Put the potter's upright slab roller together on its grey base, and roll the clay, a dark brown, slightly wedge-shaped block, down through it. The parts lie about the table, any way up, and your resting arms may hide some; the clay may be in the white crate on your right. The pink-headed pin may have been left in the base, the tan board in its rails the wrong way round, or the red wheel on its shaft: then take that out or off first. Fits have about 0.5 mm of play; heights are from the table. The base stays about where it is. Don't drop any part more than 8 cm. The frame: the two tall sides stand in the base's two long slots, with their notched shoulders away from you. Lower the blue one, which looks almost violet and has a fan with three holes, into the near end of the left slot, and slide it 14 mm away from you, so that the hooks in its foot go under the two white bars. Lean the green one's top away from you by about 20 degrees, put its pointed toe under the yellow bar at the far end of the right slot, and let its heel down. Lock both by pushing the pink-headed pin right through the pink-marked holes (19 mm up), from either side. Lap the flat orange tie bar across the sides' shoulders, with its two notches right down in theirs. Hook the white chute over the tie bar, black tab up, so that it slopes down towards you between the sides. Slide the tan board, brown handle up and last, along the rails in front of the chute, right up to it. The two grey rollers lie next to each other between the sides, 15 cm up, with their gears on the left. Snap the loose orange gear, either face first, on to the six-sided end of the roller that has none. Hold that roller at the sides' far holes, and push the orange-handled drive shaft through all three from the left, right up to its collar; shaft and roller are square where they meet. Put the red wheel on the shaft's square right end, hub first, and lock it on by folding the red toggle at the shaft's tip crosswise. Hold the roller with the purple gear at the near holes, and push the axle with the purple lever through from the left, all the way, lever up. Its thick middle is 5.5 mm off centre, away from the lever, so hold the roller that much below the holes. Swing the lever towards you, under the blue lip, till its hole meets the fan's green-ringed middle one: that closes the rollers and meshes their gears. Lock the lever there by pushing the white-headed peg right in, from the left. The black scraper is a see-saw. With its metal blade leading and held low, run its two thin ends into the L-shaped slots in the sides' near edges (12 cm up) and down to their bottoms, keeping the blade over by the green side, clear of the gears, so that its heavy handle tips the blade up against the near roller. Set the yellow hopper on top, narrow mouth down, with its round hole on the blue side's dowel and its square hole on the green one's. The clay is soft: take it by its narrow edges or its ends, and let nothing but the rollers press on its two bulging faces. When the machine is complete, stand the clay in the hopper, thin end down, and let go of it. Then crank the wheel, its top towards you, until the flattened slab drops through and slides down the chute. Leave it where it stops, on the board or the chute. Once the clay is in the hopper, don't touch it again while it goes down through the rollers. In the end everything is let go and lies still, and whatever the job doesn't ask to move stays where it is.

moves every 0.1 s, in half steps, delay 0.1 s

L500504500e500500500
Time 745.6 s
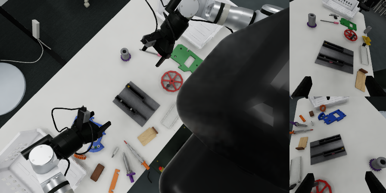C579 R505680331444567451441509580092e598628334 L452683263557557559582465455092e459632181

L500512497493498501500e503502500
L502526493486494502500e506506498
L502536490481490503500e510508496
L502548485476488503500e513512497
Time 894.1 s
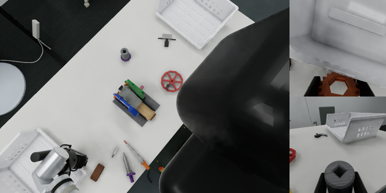C579 R593722323458517589591500542044e618645274 L416727218507600497407508535062e459633187

R510418499 L496420498
R511394498 L497394497
R513430499 L495430497
R513478499 L496480496
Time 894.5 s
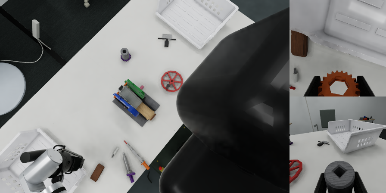C579 R593707323458517589591500542044e633633275 L416712219507600498407508535062e457629179

R503498500 L503502495
hold
hold
hold
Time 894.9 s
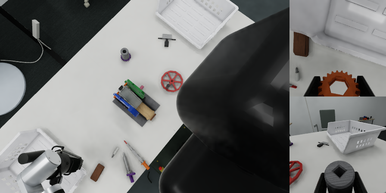C579 R593705323458517589591500542044e635631275 L416711218507600497407508535062e457628177

hold
L505494514503500500490e500500503
L518482553511500498490e498500507
L539464604522502494490e496502514
L566442647530506492490e495502518
L596420669536508489490e495504521
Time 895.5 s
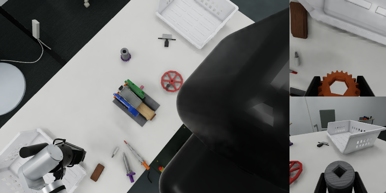C579 R594705323458517589591500542044e635630275 L422706232510599508407507535062e457628179

L625400667536510484490e494504524
L651386652535514479490e494504527
L665378626533518476490e494502527
L669380591527520476490e496502525
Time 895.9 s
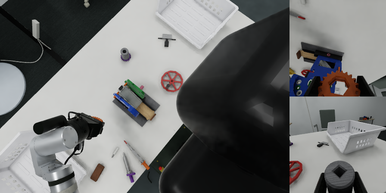C579 R594705323458517589591500542044e635630275 L450684265524592531410510542062e456629183

L658392558521520479490e496502522
L637408531517520483490e496500520
L606430510512518487490e498500515
L564460502506510492490e498500510
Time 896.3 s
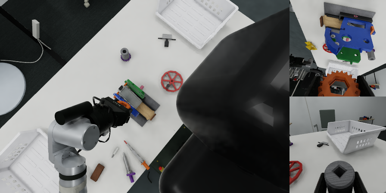C579 R594705323458517589591500542044e635630275 L480664275542582539418516555062e455629187

L525486502e500500506
L504496502
hold
hold
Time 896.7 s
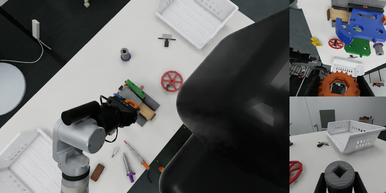C579 R594705323458517589591500542044e635631276 L486660275546580539420517558062e455629188

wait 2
R490502501497500503490e499502501
R456506504492498509490e494508508
R407508507488494519490e486518518
R356502507480490529490e477528526
R317490499475486535490e473532532
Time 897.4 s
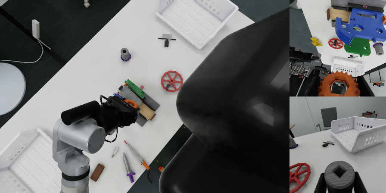C579 R581707323455521587589511544044e633633278 L486660275546580539420517558062e455629188

R288466487472478541490e467534538
R269436469469470546490e462534542
R265402452469464549490e459534544
R277372433472456549490e456532544
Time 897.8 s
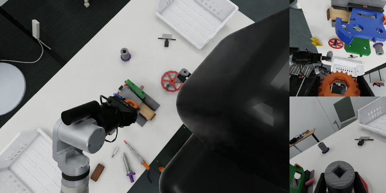C579 R538699318435523572573546551044e627639285 L486660275546580539420517558062e455629188

R302346419477452550490e456528544
R337332410480452547490e456524541
R374332406485456543490e458520537
R413348414489462536490e466514531
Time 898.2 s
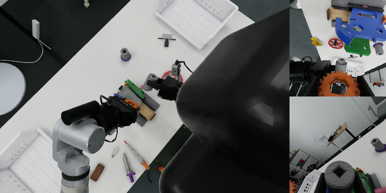C579 R501669301410508542534573559044e619644293 L486660275546580539420517558062e455629188

R446380433493468528490e473510524
R473424460495480518490e484504515
R490470485498492507490e493502507
R496494496
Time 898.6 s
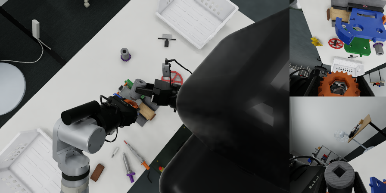C579 R491648290403494525510580559044e614646297 L486660275546580539420517558062e455629188

hold
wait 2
L503498503
L504496504499502499490
L502496506
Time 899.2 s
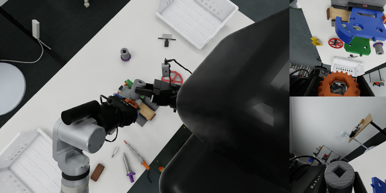C579 R491648289403493524509580559044e614646297 L486660276546580539420517558062e455629189

L502498506499502499490
L503498503
L504498502499502499490
L504498504
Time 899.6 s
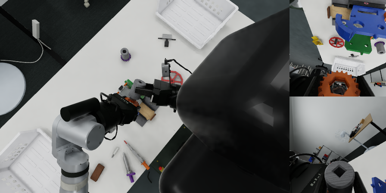C579 R491648289403493524509580559044e614646297 L486659277547579538421519559062e454629191

L504498504497502497490
L504496504
L503498503
L503498503
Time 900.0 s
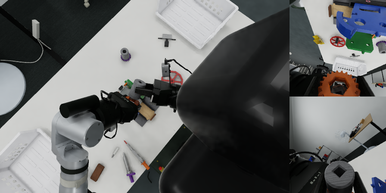C579 R491648289403493524509580559044e614646297 L487658278549579537422520559062e454629193

L503498503499502499490
L504496504
L504498504
L503498503
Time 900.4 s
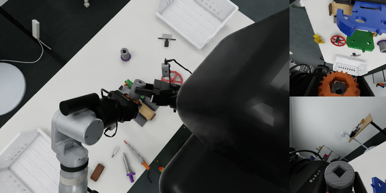C579 R491648289403493524509580559044e614646297 L488657279550579537423521560062e454629194

L503498503
L504496504
L505494506
L507492507
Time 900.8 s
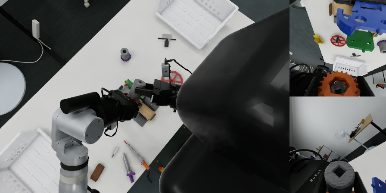C579 R491648289403493524509580559044e614646297 L488657279549579536423521560062e454629195

L507492507
L508492509
R502502496 L509490510
R500502494 L511490509
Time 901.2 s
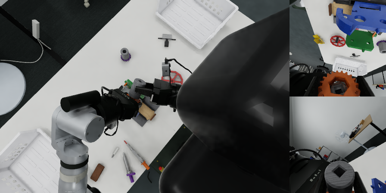C579 R491647290403493525509580559044e614646297 L488657280549580535422521559062e453629196

R499502493 L500500500500500500490
R499504493
R499504493
R499502493
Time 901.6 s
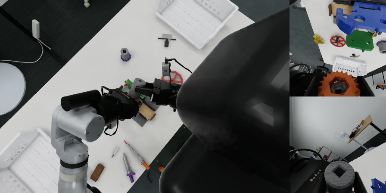C579 R491647290403493525509580560044e614646297 L488657280549580535422521559062e453628197

R500502494
R500502494 L503496500
R500502494 L506494500503502497490
R500502494 L506496500502506493490
R500502494 L507498502498510489490
R500502494 L505498503498506491490
R500502494 L502498506
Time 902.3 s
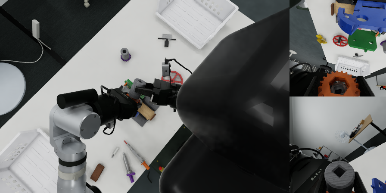C579 R491647290403493525509580560044e614646297 L488657280553578533426525562062e453628197

R500502494 L502498506503496503490
R500502494 L500496506506492510490
R500502494 L500496503508490512490
R499502493 L499494501509490510490
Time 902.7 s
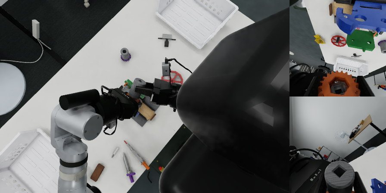C579 R491647290403493525510580560044e614646297 L488657280549580535423521560062e453628197

R499502493 L501494501505496506490
R500502494 L503494500
R500504494 L504496502500504494490
R500504494 L504498502496508490490
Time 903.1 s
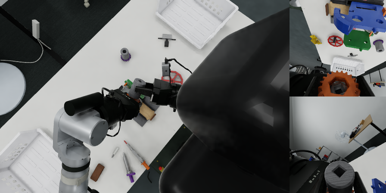C579 R491647290403493525509580559044e614646297 L487657280546580538421518559062e453628195

R500504494 L503496503498504491490
R502502496 L504496504
R502502496 L504496504
R499502496 L503496503
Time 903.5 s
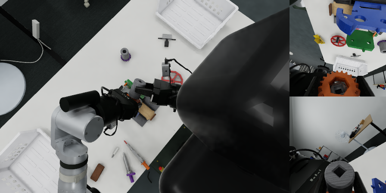C579 R491647290403493525509580559044e614646297 L488657280550579535423521560062e453628196

R499502496 L503496503
R502502496 L503496503
R502502496 L504496504
R499502496 L504496504
R499502496 L504494504
R502502496 L507492507
R502502496 L508490509
R500504494 L509490510
R500504494 L509488510
R499504493 L509488510
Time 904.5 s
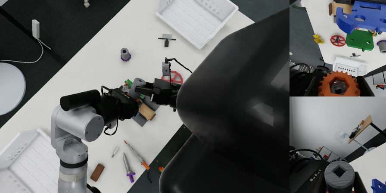C579 R491647290404492525509580560044e614646297 L488657280549580535422521559062e453628197

R501506492 L511490509
R499506490 L511490509
R499506490 L509490508
R499506490 L509490508
R499506490 L509490508
R499506490 L509490508
R499506490 L509490508
R499506490 L509490508
R499506490 L508492506
R499506490 L507494505
R499506490 L504496502
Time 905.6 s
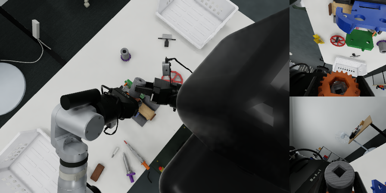C579 R491647291404492526509580560044e614646297 L488656281549580535422521559062e453628197

R499506490 L503498500501500499490
R499506490 L501500499
R501506492 L500500497
R501506492 L499502496
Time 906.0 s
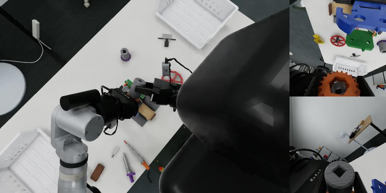C579 R491647290403493525509580560044e614646297 L488657280549580535423521560062e453628197

R500504494 L497502497
R500502497 L496502498500498500490
L499500499494508490490
L499498499489516478490
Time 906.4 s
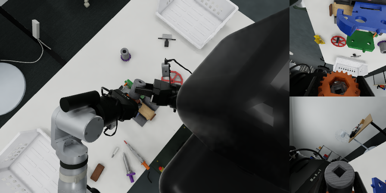C579 R491648289403493524509580559044e614646297 L488657279553579532425525562062e453628198

L500496503486520475490
L500498503487520477490
L500498503487520477490
L500496503486520475490e490476546
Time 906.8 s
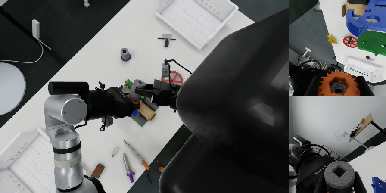C579 R491648289403493524509580559044e614646297 L488657279568571517440542568062e453627205

L500496503486520475490e487470549
L497498500486520478490
L499498501492510488490
hold
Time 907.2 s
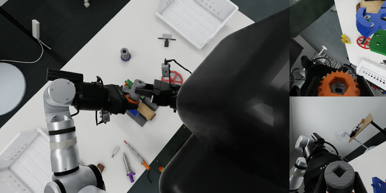C579 R491648289403493524509580559044e614646297 L488657278581559501458556571062e452623214

hold
hold
L503498500
L505496503499498499490
L507496505
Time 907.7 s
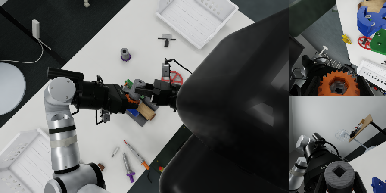C579 R491648289403493524509580559044e614646297 L488656279581559501458557570062e452623215

L507496505e485476498
L505494503e482470498
L503494503
L504494504
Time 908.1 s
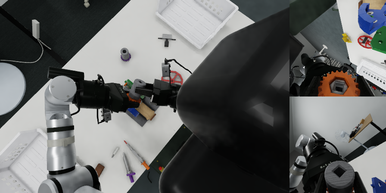C579 R491648289403493524509580559044e614646297 L489656280581558501457558570062e450620215

L505492506
L504494504
L503494503e491484502
L504496502e493484501
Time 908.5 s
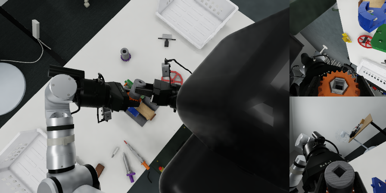C579 R491648289403493524509580559044e614646297 L489655280581558501458558570062e450619216

hold
hold
L503496500
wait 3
L503498500499500499514
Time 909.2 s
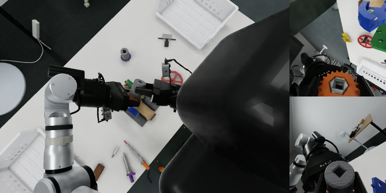C579 R491648289403493524509580559044e614646297 L489655280581559501457558570062e449618216

L503498500499500499509
L501498501500500500506
L496504498
L496504498
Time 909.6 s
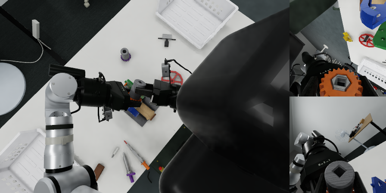C579 R491648289403493524509580559044e614646297 L490654281582558501458558570070e449618216

L497502500
L472484498
L448464498
L454426503
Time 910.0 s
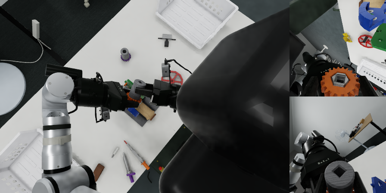C579 R491648289403493524509580559044e614646297 L487653280581558500458558569070e448616216

L474400504
L489434502e483454502
L496480501e490474498
L497504497
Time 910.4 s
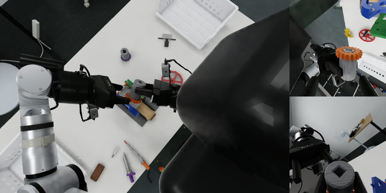C579 R491648289403493524509580559044e614646297 L482639281581558501458558570070e445608217

hold
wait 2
L500502497500500497500e499504496
L499510493505496493500e498512480
L498520486509488489500e497524454
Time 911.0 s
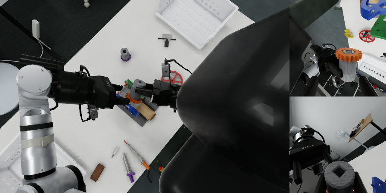C579 R491648289403493524509580559044e614646297 L482639280582557502458558570070e445608215

L496528477512482487500e498532432
L493534468515478484500e502534415
L492538461517474483500e507532403
L491540454514472485500e513526395
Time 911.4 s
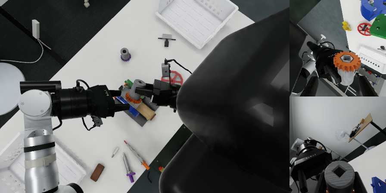C579 R491648289403493524509580559044e614646297 L481644276586548519454554571070e445613202

L493538450511470488500e519518392
L493536447510470491500e525508392
L496534445507472493500e527498398
L498530446504474496500e528490408
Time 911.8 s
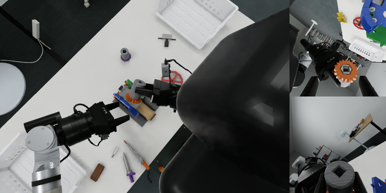C579 R491648289403493524509580559044e614646297 L479651268583538541444551565070e448616181

L500524452503476497500e526484421
L501520459501480499500e522480438
L503514468500486500500e517482456
L503508479499492501500e511490474
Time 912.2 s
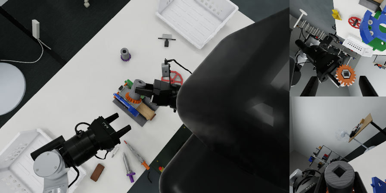C579 R491648289403493524509580559044e614646297 L479655259576536555435549558070e453613167

L502504490e505496490
hold
hold
hold
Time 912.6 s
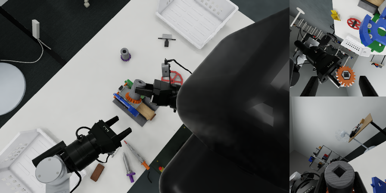C579 R491648289403493524509580559044e614646297 L479656257574536557433549556070e455613163

hold
L504510499499498499500e504508499
L512538495495492497500e516520491
L525574489488482495500e535538479
L538604480482474495500e556550466
L553618469481468493500e576554456
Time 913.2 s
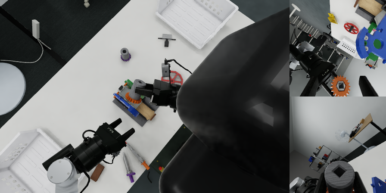C579 R491648289403493524509580559044e614646297 L482667256569540561429553546070e460617161

L562622461479462492500e594550449
L568616453478456493500e609542446
L568604450479454495500e619528445
L564586446480456496500e622516451
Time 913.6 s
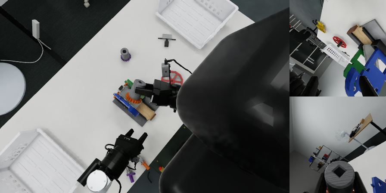C579 R491648289403493524509580559044e614646297 L494692248551548571421559516070e478626151

L556568445482458498500e617502457
L544550453483462499500e601492466
L533534462487470501500e579490478
L520518477493482501500e548492487
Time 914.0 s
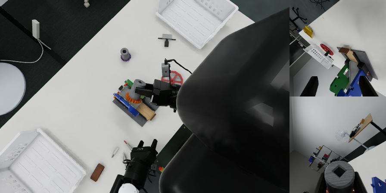C579 R491648289403493524509580559044e614646297 L503705238530557576421559486070e499627143

L508506491497494500500e520496496
hold
hold
hold
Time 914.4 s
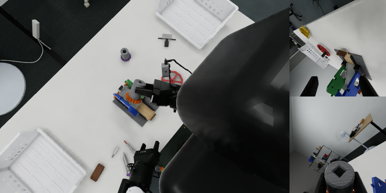C579 R491648289403493524509580559044e614646297 L505706236526559576421559481070e504626141

hold
L497512481493494498500e512494495
L487536431478478496500e539478484
L479560371459460496500e567454473
L483564328449452497500e580438469
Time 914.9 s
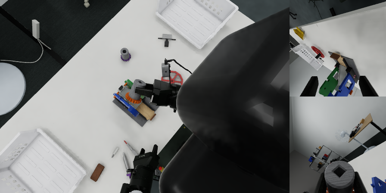C579 R491648289403493524509580559044e614646297 L503711227519567572425557466070e509623140

L492548325453456499500e574436475
L500526374469470498500e549452486
L502508445487488501500e522478494
L499500487
